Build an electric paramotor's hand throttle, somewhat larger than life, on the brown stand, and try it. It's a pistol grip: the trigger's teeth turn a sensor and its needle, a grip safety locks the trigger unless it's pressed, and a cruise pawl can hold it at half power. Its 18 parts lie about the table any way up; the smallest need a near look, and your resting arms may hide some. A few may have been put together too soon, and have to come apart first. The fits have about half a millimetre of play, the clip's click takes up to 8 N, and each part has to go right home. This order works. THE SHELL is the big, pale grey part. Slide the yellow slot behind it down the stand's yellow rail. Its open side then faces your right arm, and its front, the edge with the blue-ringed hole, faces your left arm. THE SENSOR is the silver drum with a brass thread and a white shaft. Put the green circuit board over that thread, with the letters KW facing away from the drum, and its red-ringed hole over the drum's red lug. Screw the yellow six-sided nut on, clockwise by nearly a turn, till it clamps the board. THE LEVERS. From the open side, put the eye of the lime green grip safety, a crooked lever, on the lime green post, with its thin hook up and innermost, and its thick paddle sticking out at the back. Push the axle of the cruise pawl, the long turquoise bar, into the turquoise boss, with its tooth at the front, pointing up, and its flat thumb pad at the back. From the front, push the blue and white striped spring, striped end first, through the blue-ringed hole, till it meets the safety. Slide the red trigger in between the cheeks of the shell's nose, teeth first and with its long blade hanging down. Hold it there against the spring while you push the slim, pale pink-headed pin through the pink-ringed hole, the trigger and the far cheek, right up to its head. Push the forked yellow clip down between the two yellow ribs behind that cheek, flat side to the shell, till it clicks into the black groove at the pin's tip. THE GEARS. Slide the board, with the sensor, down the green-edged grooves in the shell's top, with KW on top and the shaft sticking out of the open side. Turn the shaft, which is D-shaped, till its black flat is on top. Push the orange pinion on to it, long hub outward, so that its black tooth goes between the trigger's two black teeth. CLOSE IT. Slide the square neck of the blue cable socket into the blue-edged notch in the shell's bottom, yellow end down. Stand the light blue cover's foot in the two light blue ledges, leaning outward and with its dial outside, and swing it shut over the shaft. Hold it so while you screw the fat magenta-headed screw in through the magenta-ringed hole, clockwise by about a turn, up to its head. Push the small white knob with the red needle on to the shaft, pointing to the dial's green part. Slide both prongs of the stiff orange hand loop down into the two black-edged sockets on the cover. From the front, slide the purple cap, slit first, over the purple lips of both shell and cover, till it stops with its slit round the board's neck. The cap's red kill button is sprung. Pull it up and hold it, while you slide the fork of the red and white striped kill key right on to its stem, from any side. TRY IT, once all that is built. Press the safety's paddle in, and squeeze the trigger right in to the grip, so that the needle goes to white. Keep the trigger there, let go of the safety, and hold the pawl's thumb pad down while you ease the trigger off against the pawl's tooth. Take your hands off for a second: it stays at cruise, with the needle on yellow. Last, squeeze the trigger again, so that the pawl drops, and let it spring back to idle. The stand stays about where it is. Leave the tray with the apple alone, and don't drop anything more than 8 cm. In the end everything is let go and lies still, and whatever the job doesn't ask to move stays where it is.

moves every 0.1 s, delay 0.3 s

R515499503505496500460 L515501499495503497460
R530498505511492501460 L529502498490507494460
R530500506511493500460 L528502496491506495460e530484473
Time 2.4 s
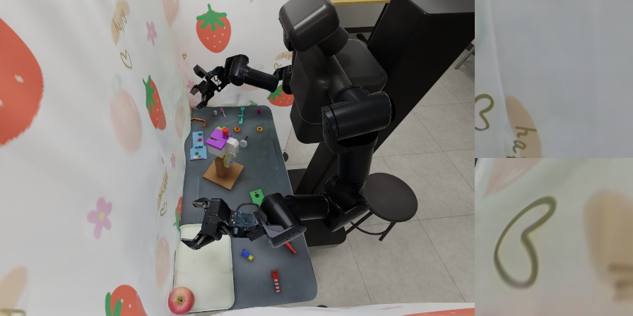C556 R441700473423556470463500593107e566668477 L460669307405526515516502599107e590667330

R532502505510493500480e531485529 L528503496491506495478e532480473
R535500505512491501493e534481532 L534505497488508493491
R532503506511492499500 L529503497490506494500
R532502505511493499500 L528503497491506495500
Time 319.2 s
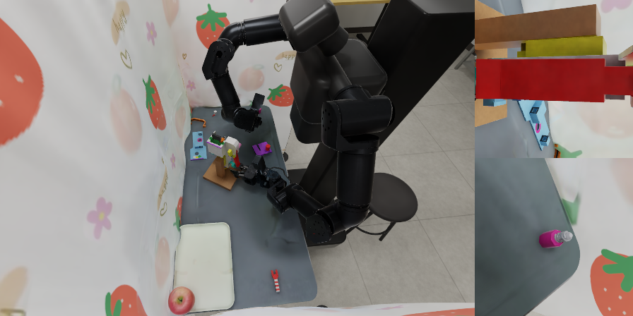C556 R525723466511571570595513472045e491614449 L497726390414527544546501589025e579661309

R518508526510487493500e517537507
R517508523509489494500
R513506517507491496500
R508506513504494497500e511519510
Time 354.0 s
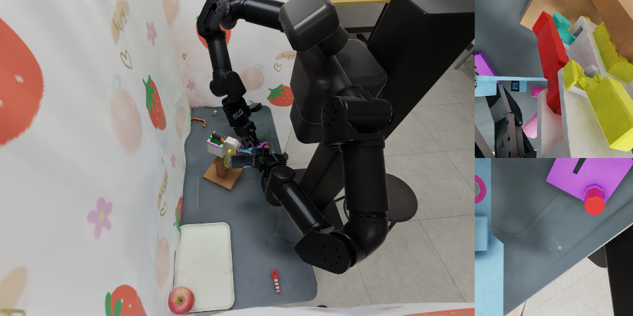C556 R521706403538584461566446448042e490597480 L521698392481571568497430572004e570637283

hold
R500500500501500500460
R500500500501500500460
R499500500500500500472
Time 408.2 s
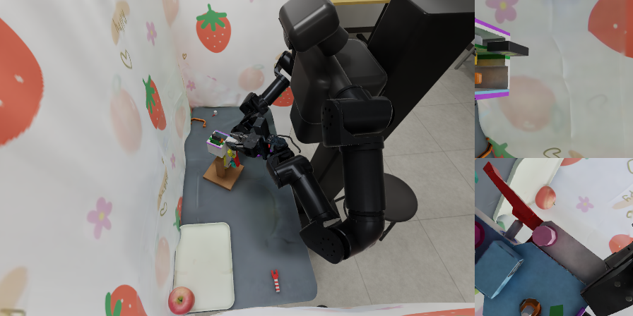C556 R494704403456500410427443537023e570661495 L494674391414526543545500589034e576645290

R502502499490500480490
R501501499491499481490
R502501499491499481490
R502501499491500480490
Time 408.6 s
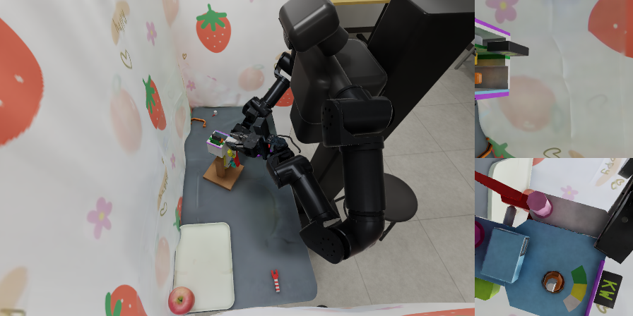C556 R494705402455499410413476544023e570661494 L494674391414526543545500589034e576645290

R502501499490500480490
R503501499490499480490
R502501499489499478490
R503501499489499477490
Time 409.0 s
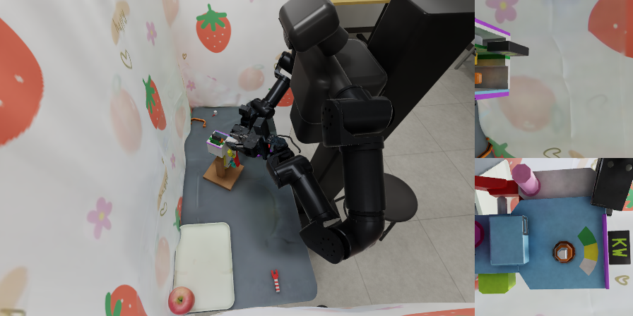C556 R494705402455499411411508544023e571660496 L494674391414526543545500589034e576645290

R503500499488500476490
R503500499488500475490
R503500499487499473490
R502500499485499471490
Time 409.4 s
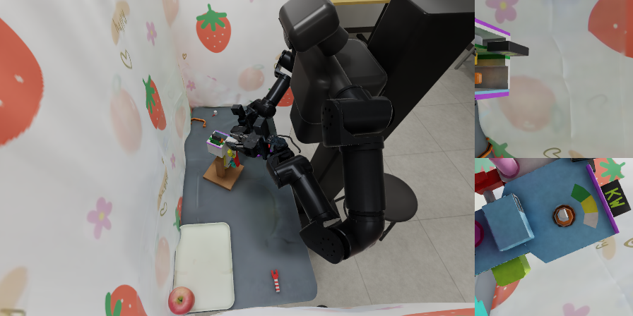C556 R494705402455498411420544540023e571659497 L494674391414526543545500589034e576645290

R502500499484499469490
R503500499483499468490
R502500499484499469490
R501500500484499469490
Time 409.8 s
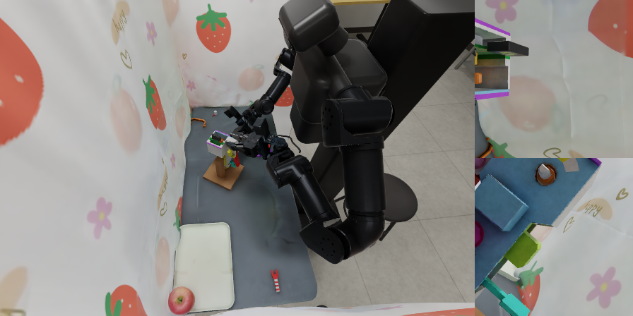C556 R494705402454498411447581526023e571658500 L494674391414526543545500589034e576645290

R500500500485500472490
R499501500487500474490
R499502500488500475490
R499501500489500477490
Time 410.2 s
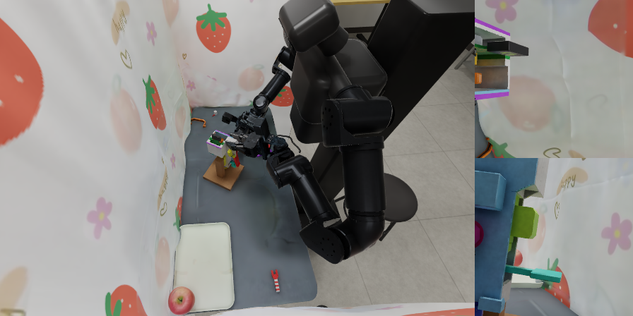C556 R494705402453499412491600503023e569658500 L494674391414526543545500589034e576645290

R499501500489500478490
R499501500489500479490
R499501500489501480490
R499501500490501480490
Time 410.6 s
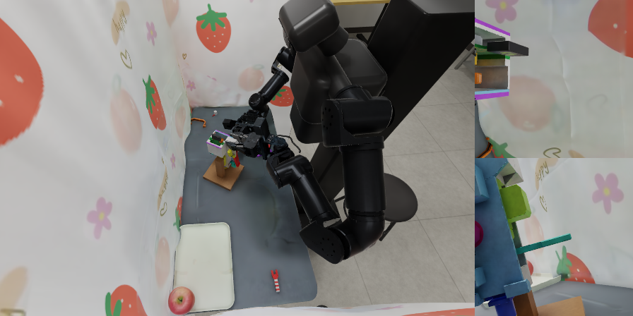C556 R494705402453500412528595485023e568658499 L494674391414526543545500589034e576645290

R500501500491500483490
R500501500492500486490
R499501500496500493490
hold
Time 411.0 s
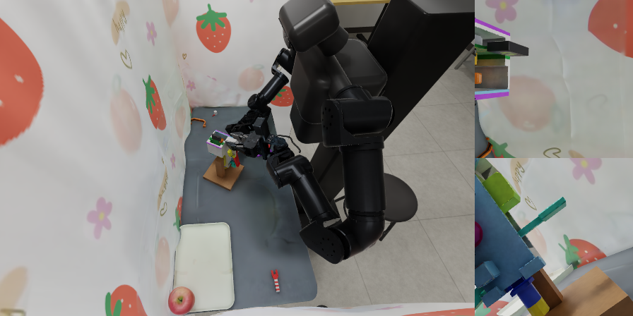C556 R494705402453500412555579471023e568659498 L494674391414526543545500589034e576645290

hold
hold
hold
R500500501500500500522
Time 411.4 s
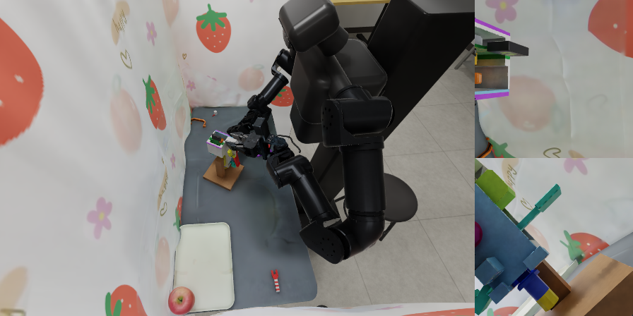C556 R493705402453500412561572467023e567660497 L494674391414526543545500589034e576645290

R500500501500500500522
R500500501500500500518
R500500500500500500505
hold
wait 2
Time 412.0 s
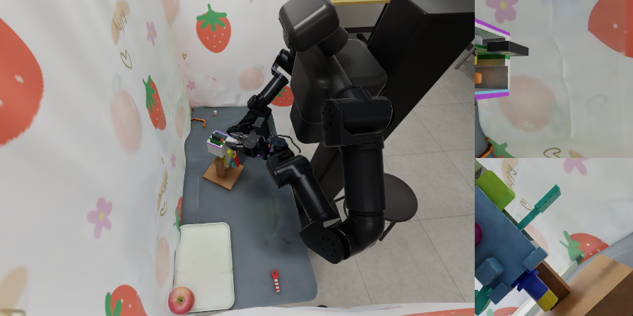C556 R493705402453500412561572467043e567660497 L494674391414526543545500589034e576645290

R500500500505500508500
R500500500510500517500
R500499501514500527500
R501500501517500534500
R500499501519501538500
R501498500521501541500
